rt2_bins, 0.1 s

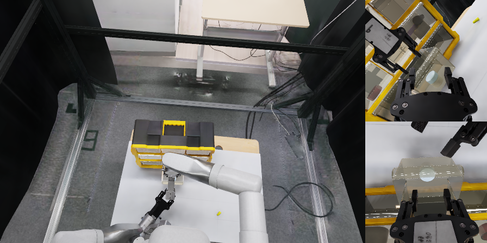R 408 78 133, 9 3 -100, -8 100 2, 43. L 315 81 107, 85 -53 7, -32 -62 -72, 49. Camera 56 15 1346, 48 3 -87, 10 -99 2

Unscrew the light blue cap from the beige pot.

0 128 128 128 128 128 128 95 128 128 128 128 128 128 73
